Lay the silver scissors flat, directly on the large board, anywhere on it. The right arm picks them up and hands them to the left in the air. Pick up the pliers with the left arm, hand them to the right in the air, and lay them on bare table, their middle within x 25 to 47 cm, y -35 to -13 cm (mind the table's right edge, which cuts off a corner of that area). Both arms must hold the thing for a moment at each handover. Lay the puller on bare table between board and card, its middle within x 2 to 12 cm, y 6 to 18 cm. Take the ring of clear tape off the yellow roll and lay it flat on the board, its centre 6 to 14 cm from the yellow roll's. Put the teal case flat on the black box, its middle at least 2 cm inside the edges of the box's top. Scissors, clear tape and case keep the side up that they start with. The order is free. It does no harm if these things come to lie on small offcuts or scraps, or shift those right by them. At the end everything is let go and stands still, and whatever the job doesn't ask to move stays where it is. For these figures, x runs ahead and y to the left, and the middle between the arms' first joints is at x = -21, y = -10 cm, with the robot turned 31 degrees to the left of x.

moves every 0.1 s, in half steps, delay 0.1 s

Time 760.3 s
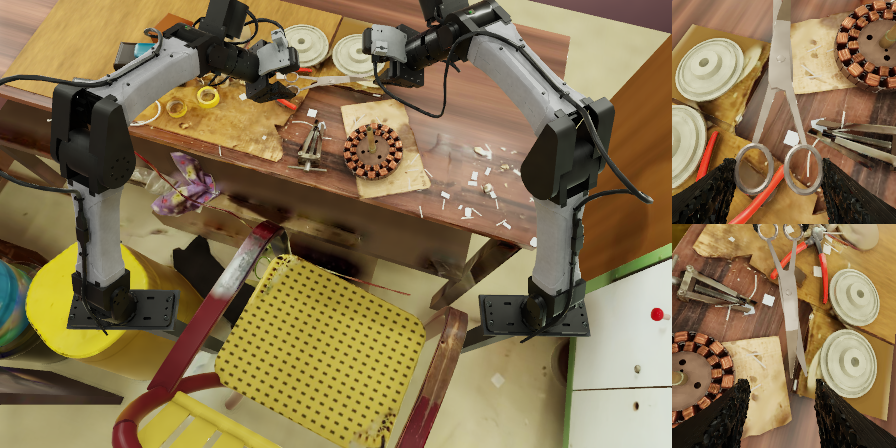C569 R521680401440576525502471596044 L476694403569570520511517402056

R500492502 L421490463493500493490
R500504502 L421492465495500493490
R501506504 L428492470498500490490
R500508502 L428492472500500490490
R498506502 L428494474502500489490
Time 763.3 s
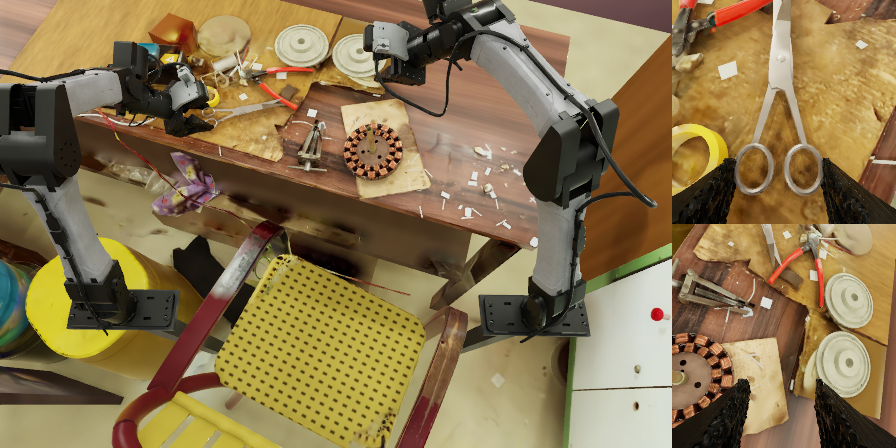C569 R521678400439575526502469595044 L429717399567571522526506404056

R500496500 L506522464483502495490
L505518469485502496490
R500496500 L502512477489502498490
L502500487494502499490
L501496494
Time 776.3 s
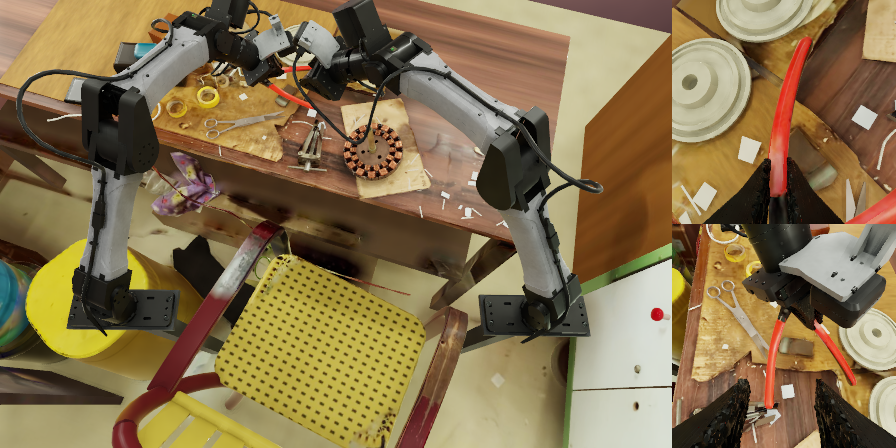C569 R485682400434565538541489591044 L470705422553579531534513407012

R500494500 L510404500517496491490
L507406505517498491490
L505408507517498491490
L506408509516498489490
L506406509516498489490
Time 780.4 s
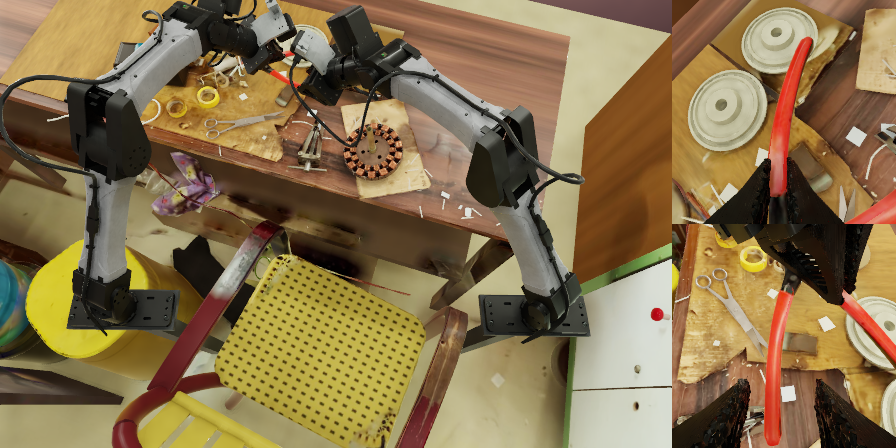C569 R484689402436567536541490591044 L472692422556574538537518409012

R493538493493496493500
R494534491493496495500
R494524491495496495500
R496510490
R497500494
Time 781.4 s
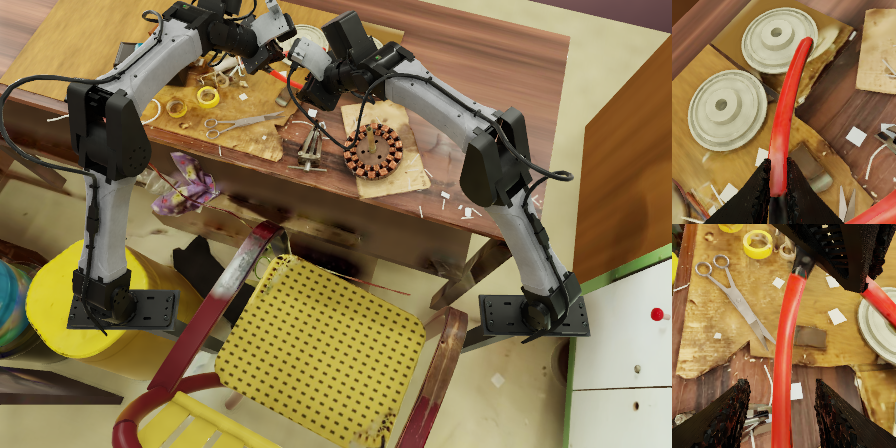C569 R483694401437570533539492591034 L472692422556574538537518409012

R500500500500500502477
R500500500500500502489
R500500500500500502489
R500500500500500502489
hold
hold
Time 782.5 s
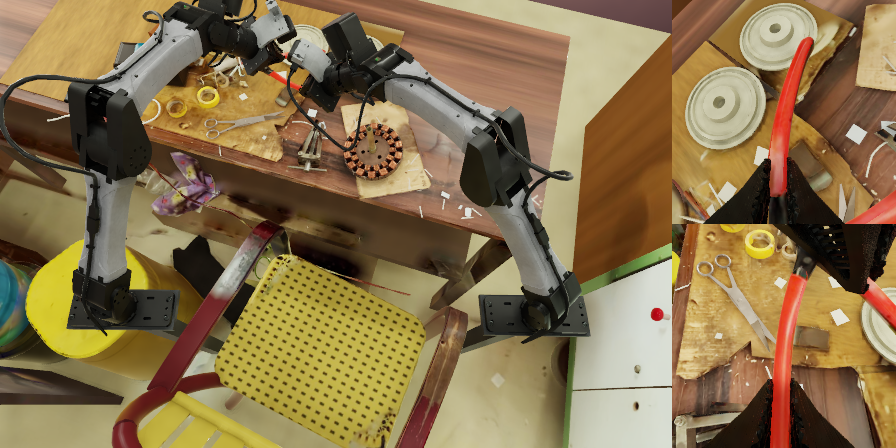C569 R483695401437570533539492592012 L472693422555575537537518409012

R502492502 L502492500
R502494502 L502492500
R502494502 L502492500
R502494502 L502492500
R502494502 L502492500
R502494502 L502492500
R502494502 L502492500
R502494500 L502492500
R502494500 L502494500
R502494500 L502494500
R502494502 L502494500
R502494500 L502494500
R502494500 L502494500
R502496500 L502494500
R502496500 L502494500
R502496502 L500494500
R502496502 L500494500
R500496502 L500494500
L500496500
L500496500
L498496500
L498496500
L498496500500500502529
L498496500500500502529
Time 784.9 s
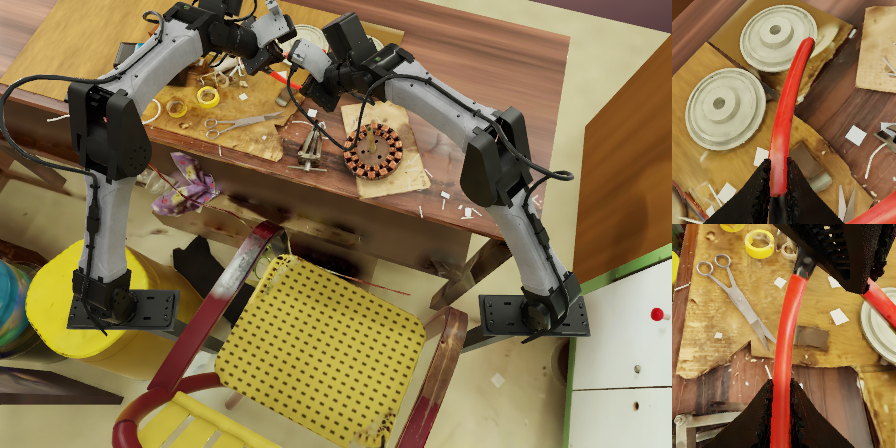C569 R483695401437570533539492592012 L472693422556574537537518409015

R498496500 L498498500500500502522
R495492505 L496512501
R495490505 L494522501497500507500
R495490505 L494524501497500507500
R495490505 L494512499499500506500
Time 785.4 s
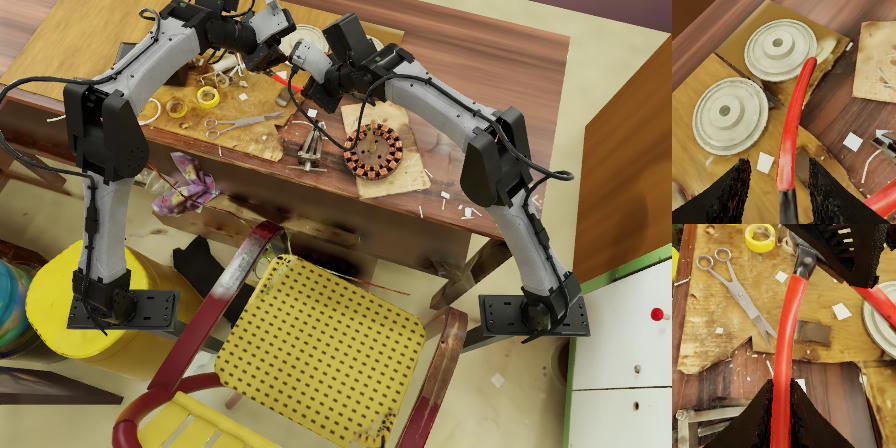C569 R484696400438572532539493592012 L473689422558572538538518409040

R495490505 L494500499501500506500
R495490505 L491470497507500503500
R494492503 L491440493512500500500
R495490505 L491444493510500500500
R512484510 L490424490514500500500
R529480513 L488418490516500499500
R526480508 L490438492512500500500
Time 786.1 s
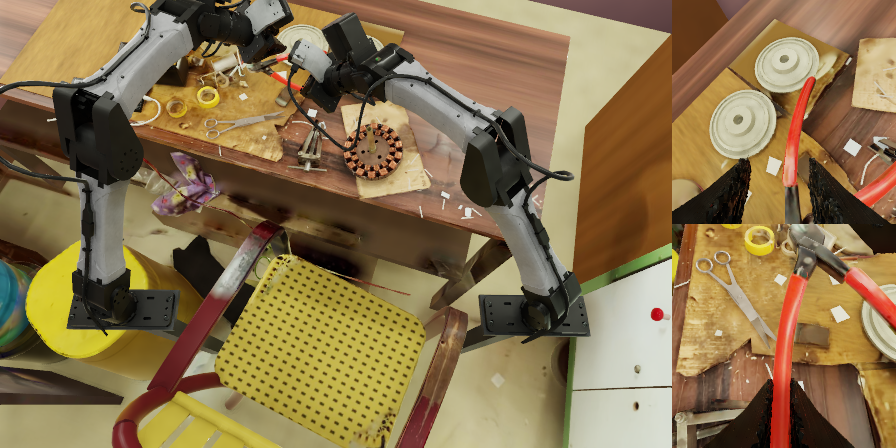C569 R483695400438571533539492592012 L473680421560568542538522410040

R549472516500502502490 L491458493509500503500
R566468519 L493482495
R572468518498500500490 L493496495
R578466517 L491500495
R579470511498496498490 L491500495
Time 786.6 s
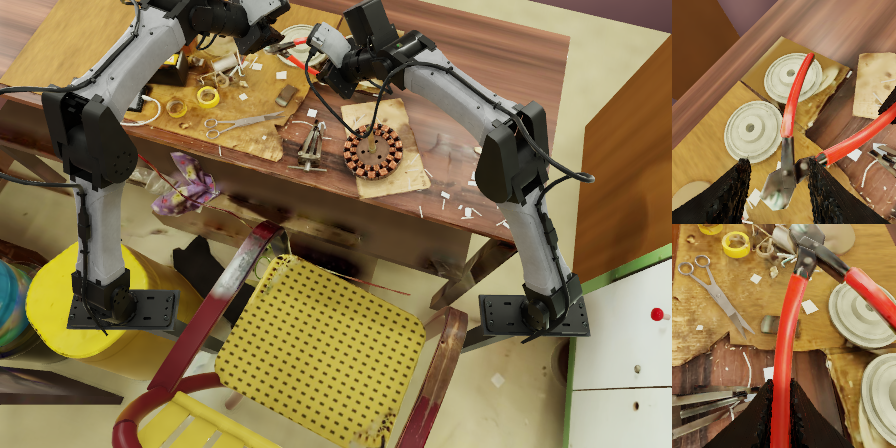C569 R493688407438569538545491589012 L472674421561565545538526411040

R573482500493494497490 L493500495
R576490495491494495490 L493500495
R581496490491494493490 L493500497
R577504485489494494490 L495496497
R582512480489496496490 L498496498
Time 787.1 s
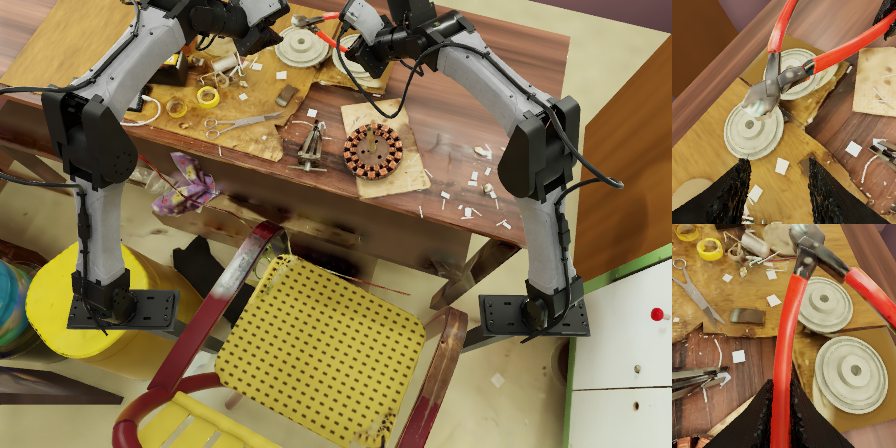C569 R508680413439567543549489587012 L472674421560566545538526411040

R583518475491498495490 L500494500
R570520472493496497490
R567520476500500500490
R567520476505502503490 L500504500
R565522477505502503490 L500504500
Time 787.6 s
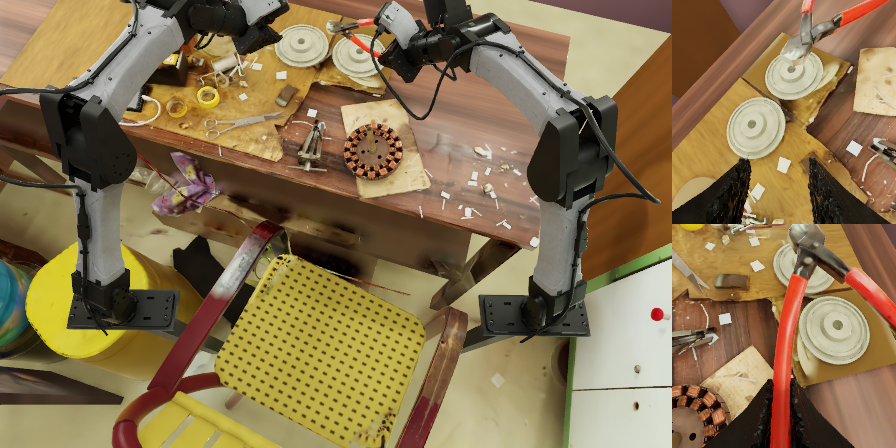C569 R525683410444571543554491584012 L471673421559566546538527411040

R568520480507504503490 L500504500
R568518484509506505490 L500506500
R566522481509504503490 L500506500
R568524482509506503490 L500504500
R570526484509506503490 L500504500
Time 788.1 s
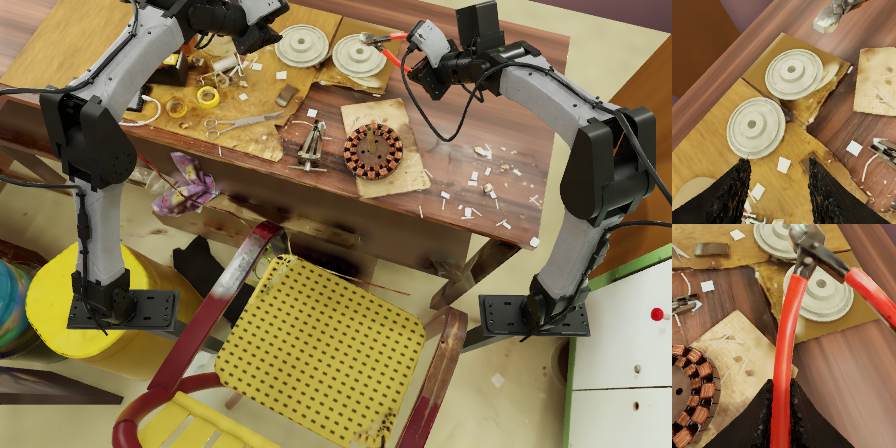C569 R541688405448570549561490579012 L471673421559566546538527411040

R568526482509506503490 L500504500
R570528482509506503490 L500504500
R572528479508506501490 L500504500
R566526481508506501490 L500504500
R568528480506506501490 L500504500
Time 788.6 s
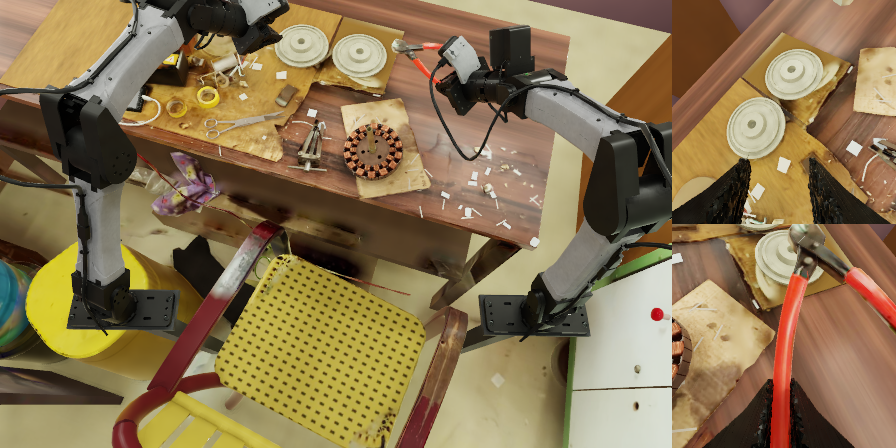C569 R557693402454568556569488571012 L471673421559566546538527411040

R569530478506506501490 L500504500
R567532478506506501490
R569532476506506501490 L500504500
R567532476507504503490 L500504500
R563530475507502503490 L500504500
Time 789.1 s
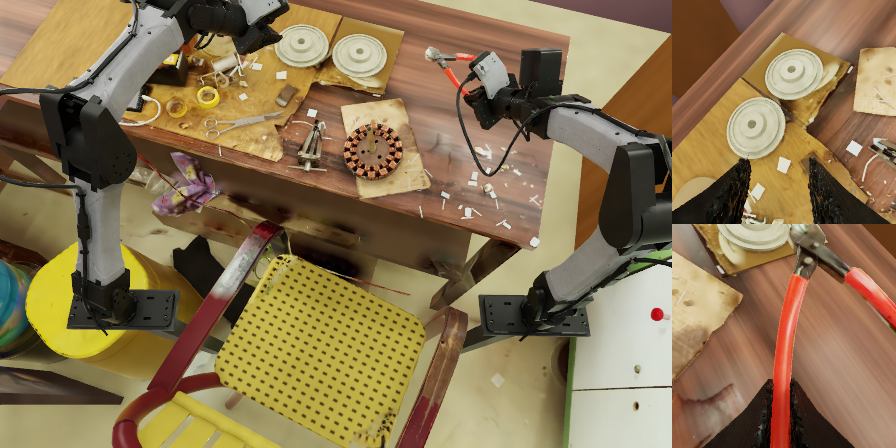C569 R573698399461567563577486563012 L471673421559566546538527411040

R565532475507504503490 L500504500
R565532475508504501490
R558530474506502501490
R561532475506502501490
R562534473506502501490
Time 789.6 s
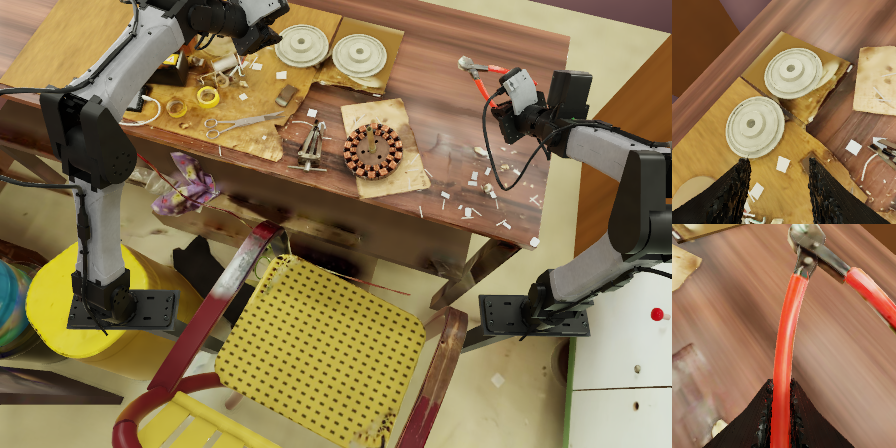C569 R589704395468565569583484554012 L471674420559567545538527411040

R554534474504500501490
R534546474498498502490
R510550478495494505490
R498560476491490506490
R492570475485490507490
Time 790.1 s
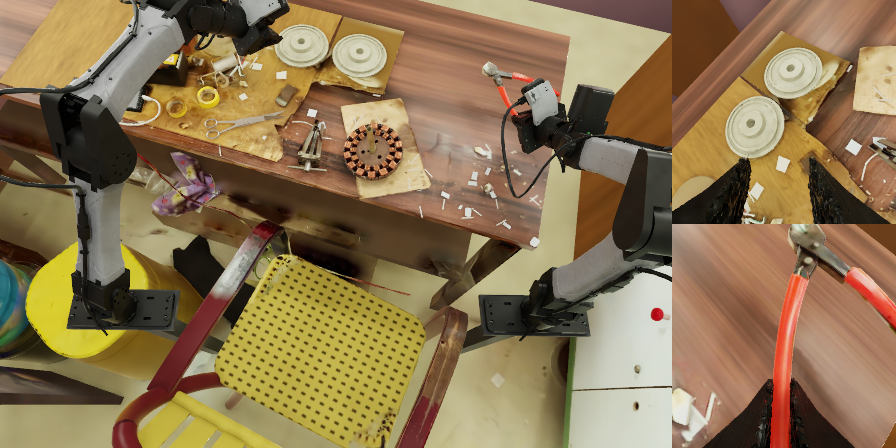C569 R600707393473563573586482547012 L471674420559567545538527411040

R491576473481490507490
R487576472481490507490
R487568472483490507490
R487564472483490505490
R487564472483492505490
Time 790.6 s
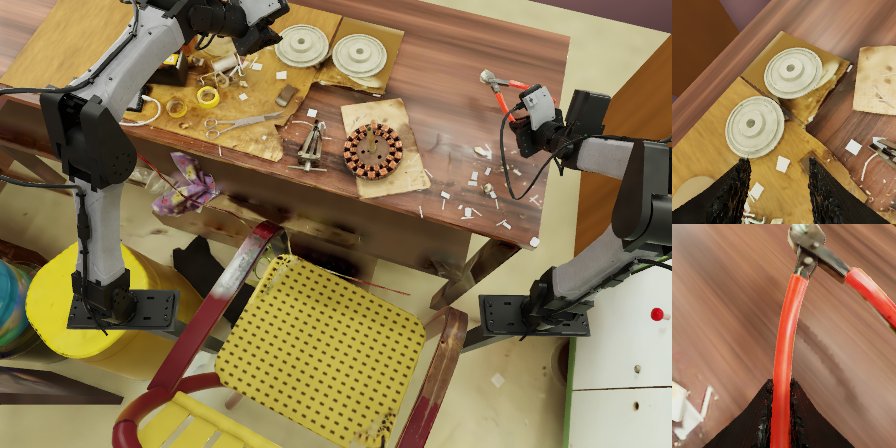C569 R600712392472566570586485548012 L471674420559567545538527411040

R487564470483492507490
R487566470483492507490
R487558472485492507490
R487554472485492507490
R487548472487492506490
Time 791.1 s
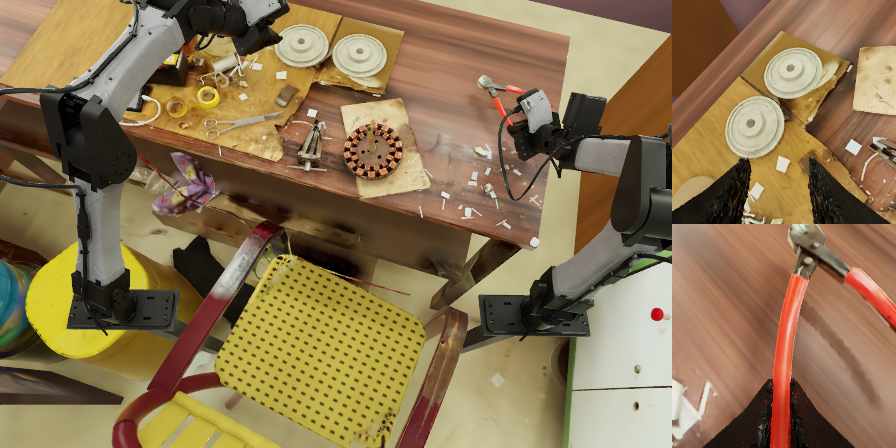C569 R600715392472567568586487549012 L471674420559567545538527411040

R487548474487492506490
R487548472487492506490
R487548472487492506490
R487542474489492504490
R491524483492494503490
R495506495
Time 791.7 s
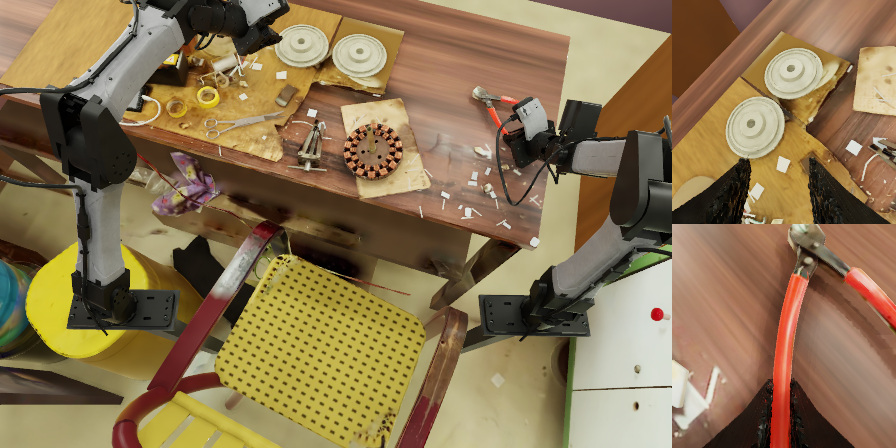C569 R599721389469570564585491551012 L471674420559566545538527411040

hold
hold
hold
hold
R500502498498502500526
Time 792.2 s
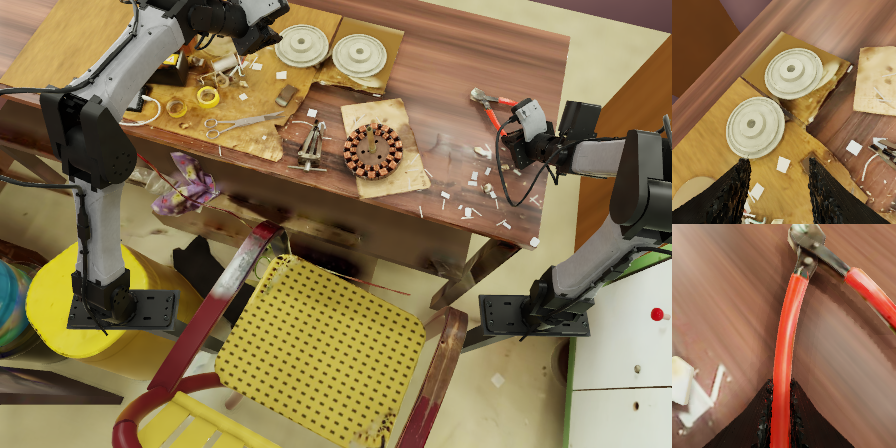C569 R599721389467570564585492553012 L471674421559566545538527411040

R500502498498500500526
R500502500498502500521
hold
hold
hold
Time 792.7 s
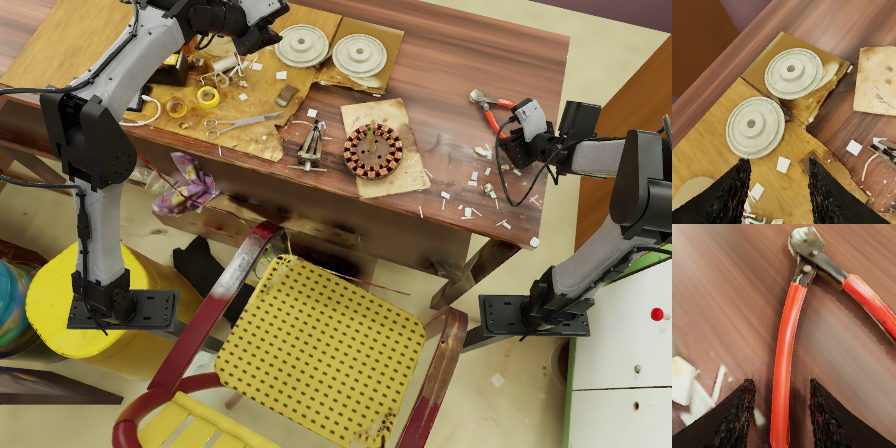C569 R598721389467570564585492553037 L471674421559566545538527411040

hold
R504490497
R503478495
R507448493
R510416490
R514388489
R513382483
R506426479
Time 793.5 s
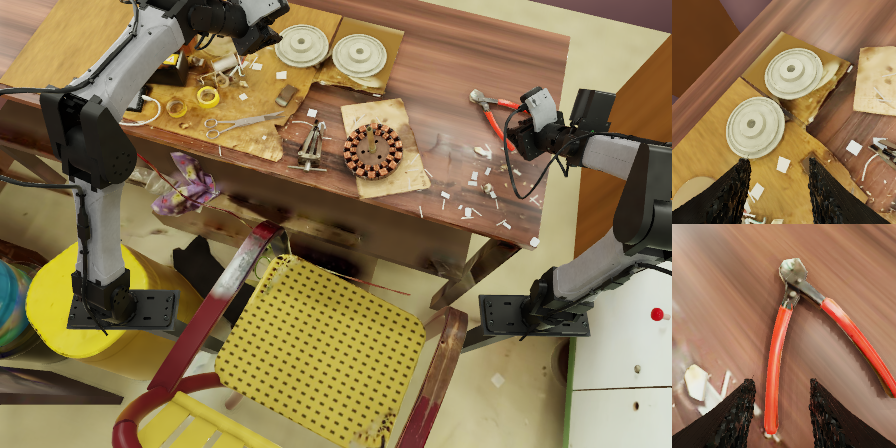C569 R600709389468568566585491551037 L471674421559566545538527411040

R500470474492498499500
R496498474490496502500
R496500478492496501500
R498494486
R498492490
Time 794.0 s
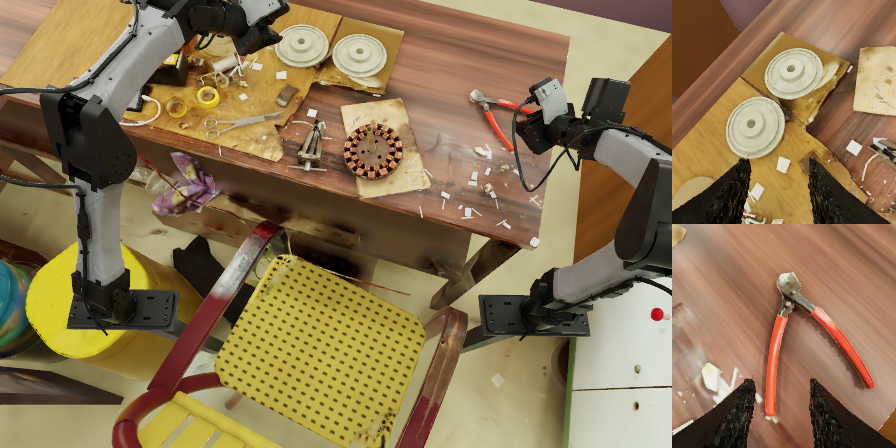C569 R601704387468570564585492552037 L471674421559566545538527411040

R497488494
R500486498
R500486502
R501490504
R500494502
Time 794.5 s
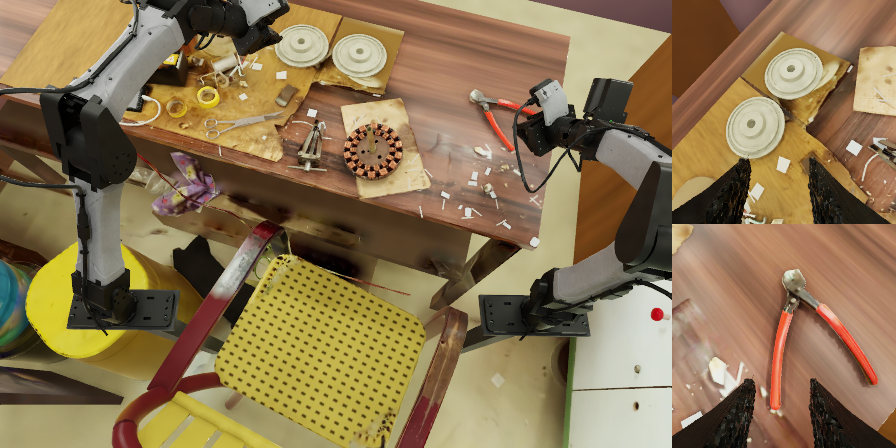C569 R600703386467571563585493553037 L471674421559566545538527411040

hold
hold
hold
hold
hold
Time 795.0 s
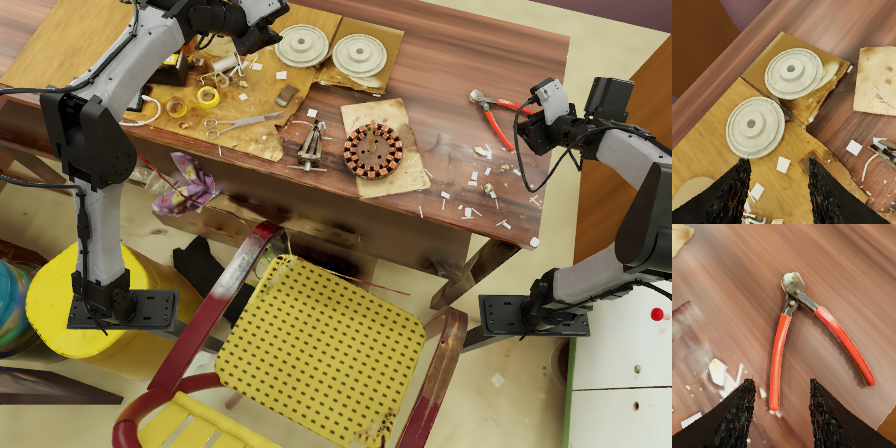C569 R600703386467570563585492553037 L471674421559566545538527411040

hold
hold
hold
hold
hold
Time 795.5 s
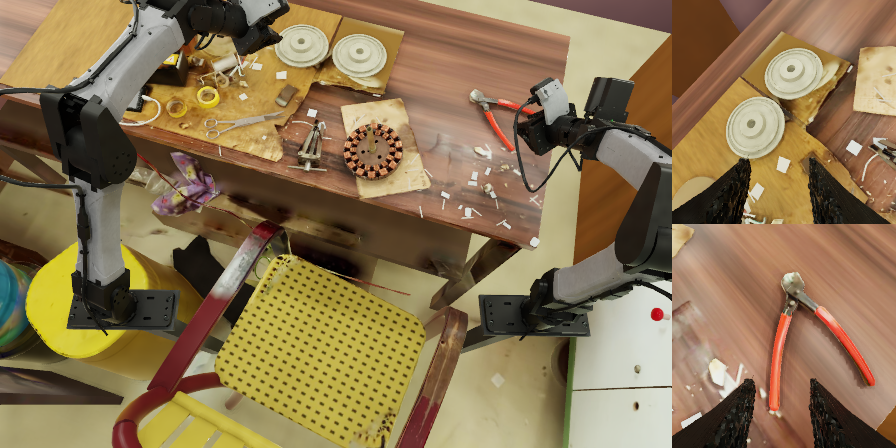C569 R600703386467570563585492553037 L471674421559566545538527411040

hold
hold
hold
hold
